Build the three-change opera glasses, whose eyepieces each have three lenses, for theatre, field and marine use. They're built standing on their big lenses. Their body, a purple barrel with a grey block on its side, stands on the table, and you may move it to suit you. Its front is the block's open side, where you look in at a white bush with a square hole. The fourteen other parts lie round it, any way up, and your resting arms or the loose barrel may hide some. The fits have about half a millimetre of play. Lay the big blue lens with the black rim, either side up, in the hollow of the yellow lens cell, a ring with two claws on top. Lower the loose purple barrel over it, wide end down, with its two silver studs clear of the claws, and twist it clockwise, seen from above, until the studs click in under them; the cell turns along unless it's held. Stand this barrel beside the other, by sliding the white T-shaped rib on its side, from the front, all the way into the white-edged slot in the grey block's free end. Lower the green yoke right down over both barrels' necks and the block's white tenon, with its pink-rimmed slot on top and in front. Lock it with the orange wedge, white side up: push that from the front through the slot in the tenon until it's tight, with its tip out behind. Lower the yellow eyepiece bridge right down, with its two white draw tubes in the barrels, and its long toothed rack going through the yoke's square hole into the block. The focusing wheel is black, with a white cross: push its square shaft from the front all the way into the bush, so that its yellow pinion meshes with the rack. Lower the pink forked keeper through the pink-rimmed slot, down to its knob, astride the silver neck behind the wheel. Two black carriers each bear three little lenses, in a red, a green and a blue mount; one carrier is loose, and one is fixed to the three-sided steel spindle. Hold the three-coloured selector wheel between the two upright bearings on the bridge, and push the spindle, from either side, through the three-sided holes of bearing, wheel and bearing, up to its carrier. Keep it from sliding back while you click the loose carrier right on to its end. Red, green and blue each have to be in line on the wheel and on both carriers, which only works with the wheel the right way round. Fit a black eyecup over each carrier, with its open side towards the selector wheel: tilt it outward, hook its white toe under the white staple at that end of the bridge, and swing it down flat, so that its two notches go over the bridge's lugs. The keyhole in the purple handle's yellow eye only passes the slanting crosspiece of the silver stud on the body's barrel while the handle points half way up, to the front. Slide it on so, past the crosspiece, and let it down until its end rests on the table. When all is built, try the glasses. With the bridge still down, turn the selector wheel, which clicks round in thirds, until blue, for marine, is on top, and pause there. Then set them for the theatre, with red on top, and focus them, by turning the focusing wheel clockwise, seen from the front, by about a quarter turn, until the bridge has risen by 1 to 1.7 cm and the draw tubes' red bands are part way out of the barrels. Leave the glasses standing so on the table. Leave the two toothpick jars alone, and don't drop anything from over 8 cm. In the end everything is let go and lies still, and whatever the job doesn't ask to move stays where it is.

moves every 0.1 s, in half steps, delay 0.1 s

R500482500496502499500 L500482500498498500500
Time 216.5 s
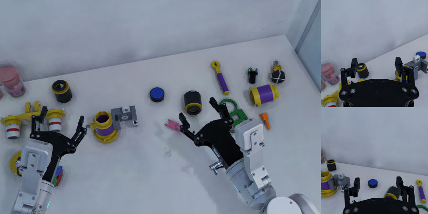C557 R523650344450497587587497550071e592654214 L453647338517496599596523485070e430652194

R502466500494502497500 L498464500494498499500
R510464497485506494500 L491456489485492494500
R521478497473512490500 L484464480475484491500
R523480493471514490500 L484476472473484490500
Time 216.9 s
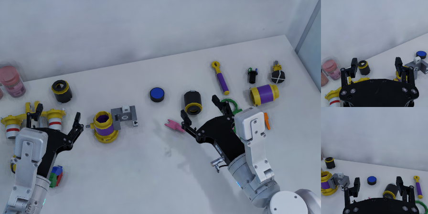C557 R525647343455512588589499546071e591654215 L451642337510509599598518489070e430652194

R523484493471514490500 L482486467473484490500
R523490493469512490500 L478496467473484490500
R523490493471512492500 L480498467473484490500
R525488495471514492500 L478502469471484490500
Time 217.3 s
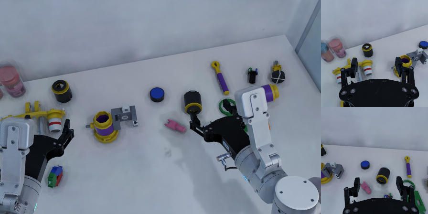C557 R531648341467541585594501535071e586655221 L445644329498534594600509499070e434654195

R523492495471514490500 L480500471473484490500
R521490497471514490500 L478500471473484490500
R519492496471512492500 L482502471473484490500
R524498499479508487500e572458578 L490494487487490494500
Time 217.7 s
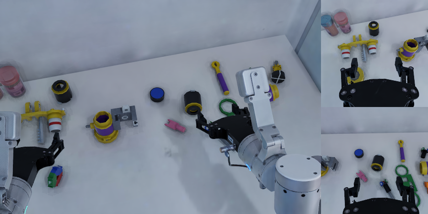C557 R533647339474555580596505528071e584653230 L441646322491552585600504509070e438654200

R531504496476510485500e562452579 L489494489489492494500
R531502498476510485500e539456572 L484504482483490494500
R528498502479510487500e517466559 L477504479480488499500e424462524
R517492506489506492500 L481500487486492500500e447470519
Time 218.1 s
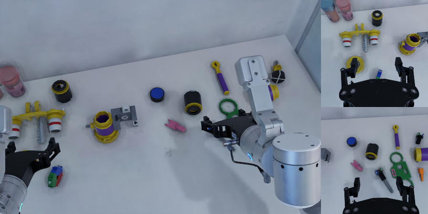C557 R538648337483570569598502522071e594645242 L440647319488562578599500515070e432651204

R505494505 L485498492490494501500
R513496506503502494500 L487502490490494499500
R504500503 L493502491490494497500e484486514
Re539470513 L489502491490494499500e482484516
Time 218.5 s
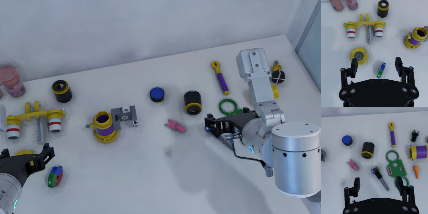C557 R538648338485571569598501521071e600640246 L438647317486568572598500519070e425646207

Re548460516 L487502492490494499500
R510496503 L491502495492496499500
L488498498e423442502
Re517484506 L486496500e466472502
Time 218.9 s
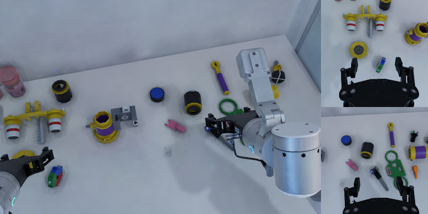C557 R539648338485570570598500521071e603637248 L436648316485571569598500521070e418641208

Re519482507
hold
hold
hold
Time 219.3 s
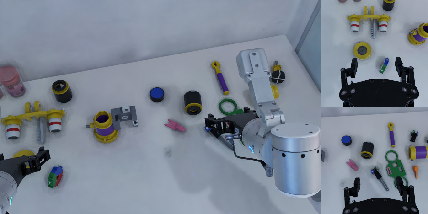C557 R539648338486570569598500521071e604636248 L436648316485571569598501521070e415638208

hold
hold
hold
hold
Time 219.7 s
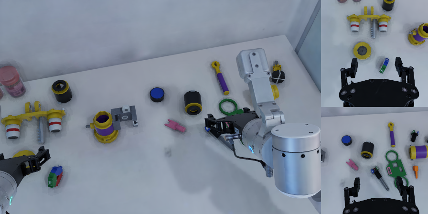C557 R539648338485570569598500521071e605636248 L437648316487571569598500519070e413637208

hold
L512506514502512498500
L525512527506524497500
L526518532506528499500e459464491
L528522532506532499500e450450494
L520516535508532501500
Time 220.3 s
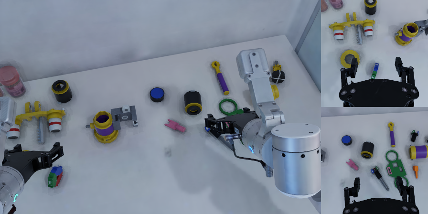C557 R539648338485570569598500521071e605636248 L445651323505567574600496496070e409633207

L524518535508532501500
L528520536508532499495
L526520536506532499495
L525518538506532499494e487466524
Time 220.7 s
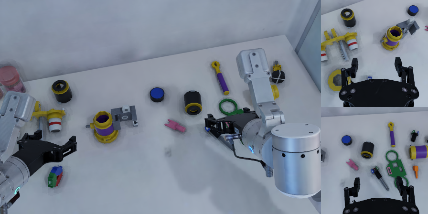C557 R539648338485570569598500521071e605636248 L451654330523562575596495474067e405627209

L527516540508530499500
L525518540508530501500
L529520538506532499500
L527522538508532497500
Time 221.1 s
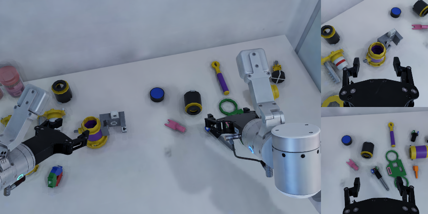C557 R539648338485570569598500521071e605636248 L458658337542557570587496451063e404622215

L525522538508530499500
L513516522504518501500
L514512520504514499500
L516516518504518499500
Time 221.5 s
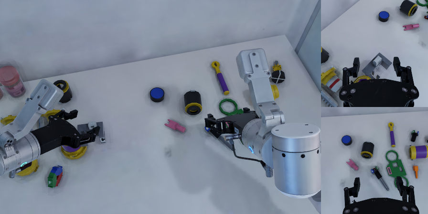C557 R539648338485570569598500521071e605636248 L463662343556553563576497435063e408620223

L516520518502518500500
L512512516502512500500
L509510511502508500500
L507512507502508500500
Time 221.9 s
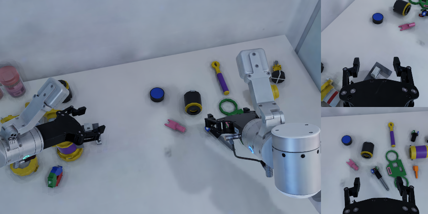C557 R539648338485570569598500521071e605636248 L465664345562552559570498428063e411620228

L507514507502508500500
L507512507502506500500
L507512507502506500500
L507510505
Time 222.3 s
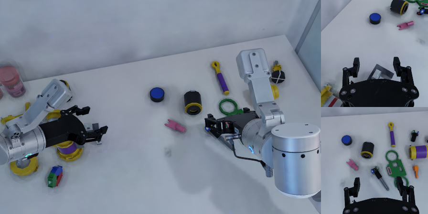C557 R539648338485570569598500521071e605636248 L466666347565551557566499425063e413620230

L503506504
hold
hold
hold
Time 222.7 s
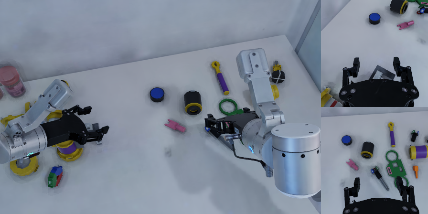C557 R539648338485570569598500521071e605636248 L466667347565551557566499425063e413620230

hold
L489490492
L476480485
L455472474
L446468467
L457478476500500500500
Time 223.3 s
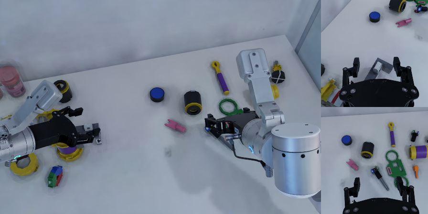C557 R539648338485570569598500521071e605636248 L458662342565551556566499425063e408618225

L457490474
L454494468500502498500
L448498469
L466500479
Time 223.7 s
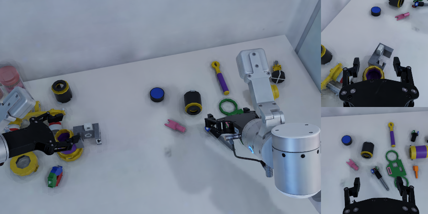C557 R539648338485570569598500521071e605636248 L450661337566551556565499424063e404617221

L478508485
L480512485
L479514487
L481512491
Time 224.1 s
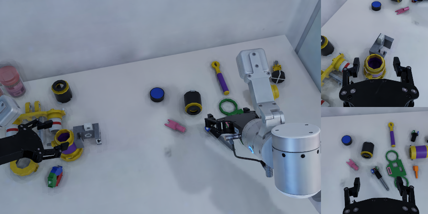C557 R539648338485570569598500521071e605636248 L445663334566550556565499424063e402617218

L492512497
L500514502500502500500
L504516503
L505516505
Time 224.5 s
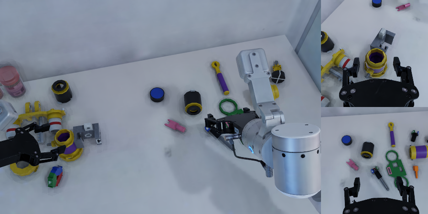C557 R539648338485570569598500521071e605636248 L445665334567550555564499423063e403617218

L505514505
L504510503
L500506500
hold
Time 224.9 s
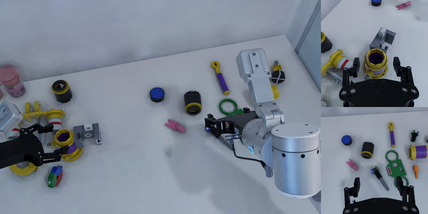C557 R539648338485570569598500521071e605636248 L446667334567550555564499423063e404618220

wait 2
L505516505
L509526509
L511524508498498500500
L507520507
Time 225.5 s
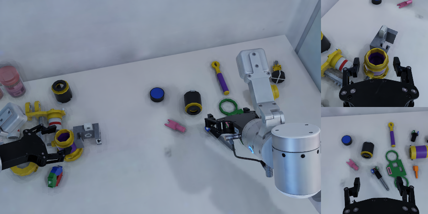C557 R539648338485570569598500521071e605636248 L447671336566550555565499424063e406619221

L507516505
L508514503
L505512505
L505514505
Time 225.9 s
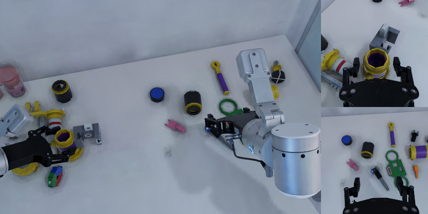C557 R539648338485570569598500521071e605636248 L448673337566551555565499424063e407620222

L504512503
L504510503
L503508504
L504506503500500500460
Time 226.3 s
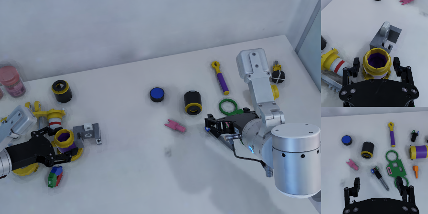C557 R539648338485570569598500521071e605636248 L449675337566551555565499424063e408621223

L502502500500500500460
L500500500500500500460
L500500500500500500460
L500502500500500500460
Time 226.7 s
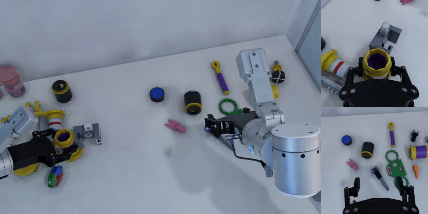C557 R539648338485570569598500521071e605636248 L449675337566551555565499424046e408621223

L500502500500500500460
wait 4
L500480500
L502460500
L536444499502492500490
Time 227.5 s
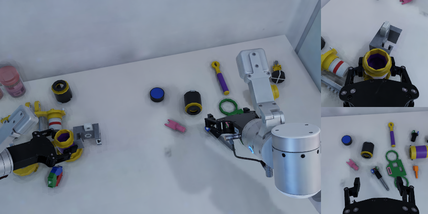C557 R539648338485570569598500521071e605636248 L449674336566552554565498424046e407621222

L570432501504486499490
L590450490504492497490
L584472491504494497490
L574484492502492498490
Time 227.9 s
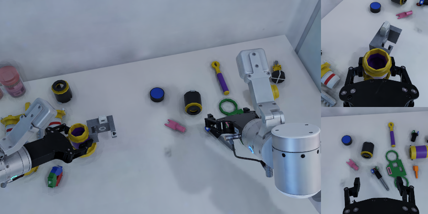C557 R539648338485570569598500521071e605636248 L464667336558552562573499432046e405622218

L551484495
L543494496503498496490
L532504500503494496490
L539506497503496496490
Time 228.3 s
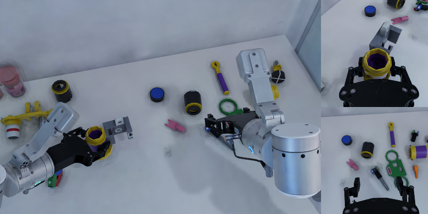C557 R539648338485570569598500521071e605636248 L470669335556552564576499435046e407624217

L533502498
L522496501
L512498502502498498490
L506500503
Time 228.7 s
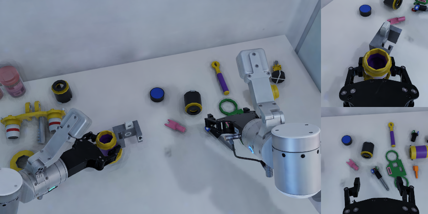C557 R539648338485570569598500521071e605636248 L474671335555552565577499436046e408627217

L506502503
L505502505
L504504503
L504502503
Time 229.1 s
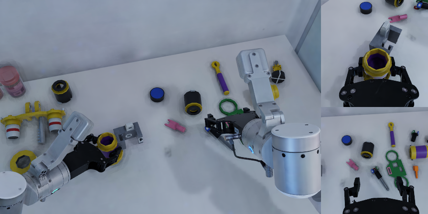C557 R539648338485570569598500521071e605636248 L474675334555552565577499436046e409628217

L503496504
L503490504
L504488503
L504488503
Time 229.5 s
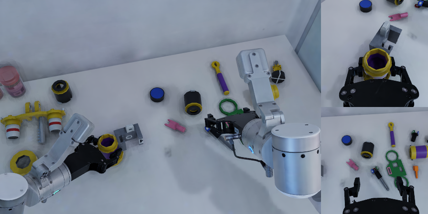C557 R539648338485570569598500521071e605636248 L475675334555551566577499436046e409628217

L504488503
L504490503
L502492502
L502494502
L502496502
hold
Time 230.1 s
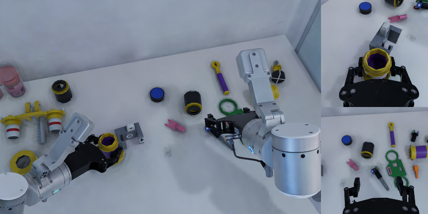C557 R539648338485570569598500521071e605636248 L475674335555551566577499436046e409628217

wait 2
L500504500
L500508500
L498512500
L498514498
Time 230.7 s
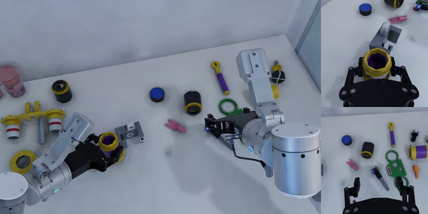C557 R539648338485570569598500521071e605636248 L475674335556550566577499436046e410628217

L500514498
L500514498
L498512498
L498508498
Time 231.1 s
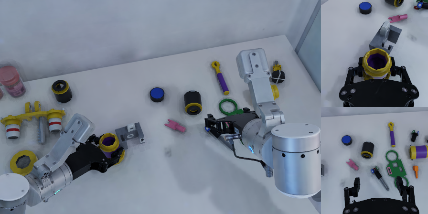C557 R539648338485570569598500521071e605636248 L475675335556550566577499436046e410628218

L498508498
L498508498
L498508498
L498508498
L498508498
L498506498
L498506498
L498506498
L498504498
L500500500
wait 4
L500500500500500500516
L500500500500500500516
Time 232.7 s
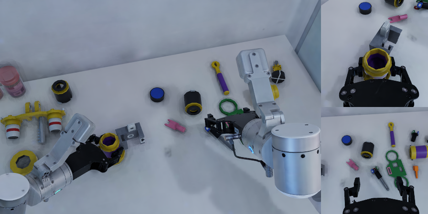C557 R539648338485570569598500521071e605636248 L475676335556550566577499436052e410628218

L500500500500500500513
hold
hold
hold
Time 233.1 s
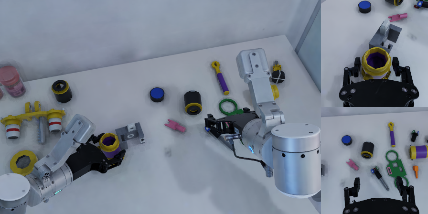C557 R539648338485570569598500521071e606635248 L475676335556551566577499436060e409628217

hold
R489502494494498513500 L493478493
R478502487488498529500 L484460484
R481504487488500531500e534482490 L469448478495506505500
R485506490488500529500e539474493 L459446474490512513500
R497504496492500517500 L466452485492508511500
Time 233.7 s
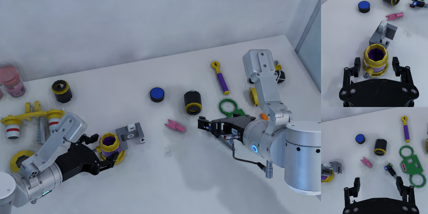C557 R533648335467571563595525522071e609634246 L469667330556557560574499433060e405622216

R493502495491500519500 L455472492490510513500
R485504490489500525500 L441490490484516516500
R491506493489500521500e516494488 L434492499488510517500
R489506492491500521500e516494488 L435492502487506519500
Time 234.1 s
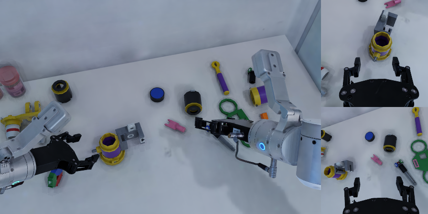C557 R530648334456569558590539520071e611634244 L460664328555566551568500426060e402615218

R489504492491500523500 L430500497483508522500
R489506491489500519500 L437494502486506518500
R491506493489500521500 L439494500486502516506
R483504490489498525500 L434498495483502520506
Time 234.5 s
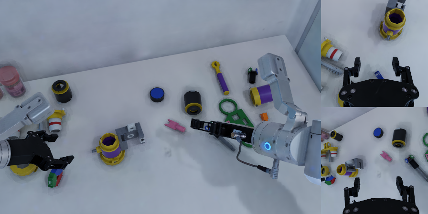C557 R527647332445565553582554518071e613634241 L447665327547579539564499423062e401608222

R487508490489500521500 L438498498486500518500
R485506492491500523500 L439500500486498518500
R481504489488500527500 L434506497481498520500
R487506490489500521500 L442502498484498518500
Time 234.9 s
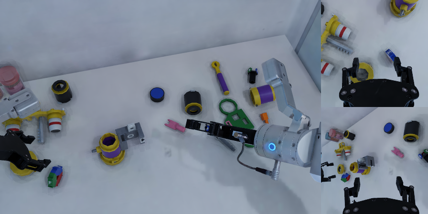C557 R523648330434558548571569515071e613636238 L433666325535589528564499424066e402602227

R485506490489498523500 L443514501486492518500
R479504489488498531500 L440528498483488520500
R487508492491500519500 L462522497488492513500
R485508490489500521500 L488524502493494509500
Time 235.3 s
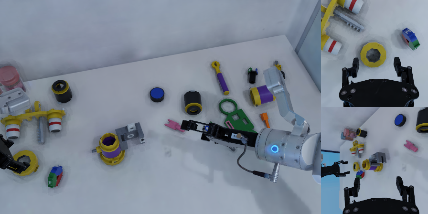C557 R520648328424548543557582510071e611639234 L422671325522595520569499428066e406599232

R478502487486498530500 L496536501491494509500
R478508485483498534500 L500528500493498505500
R478506485483498534500 L500510500
R478508487483500534500
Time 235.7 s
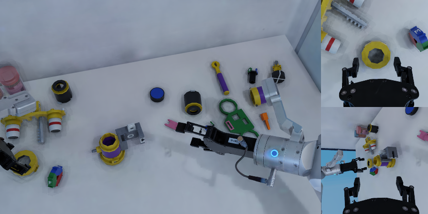C557 R515647325414534538538593503071e608643231 L422675326518597517571499429066e408599235

R476508487485500534500
R476508485485498534500
R476506485483498534500 Le498488502
R478506487483498534500 Le498486502
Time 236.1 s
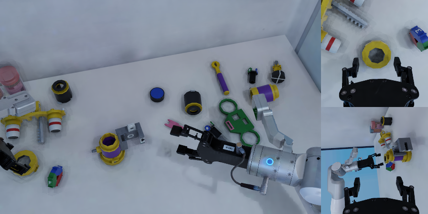C557 R510647322407515535513599493071e603647227 L422675325519597517571498429066e408599235

R476506487485498534500
R478506487486498530500
R479506487486498526500
R483504490489498521500
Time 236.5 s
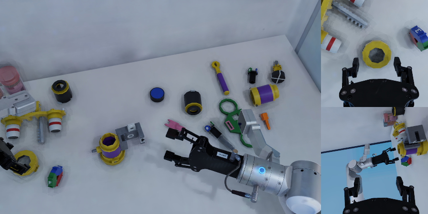C557 R506647320406497533491598485071e598650225 L422675325518597517570499429066e408598235

R489506494494500511500
R491504495494500511500
R489502492492498517500
R485504492491498519500
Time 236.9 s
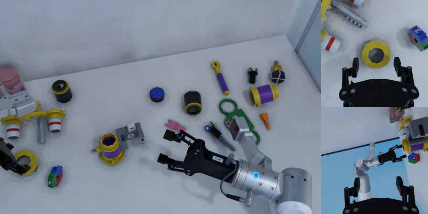C557 R504647319406487532480596480071e594652223 L422675325518597517571499429066e408598235

R485504492492500517500
R491504495495500509500
R497504496e504498501 Le498490500
Re508496503 Le498490500
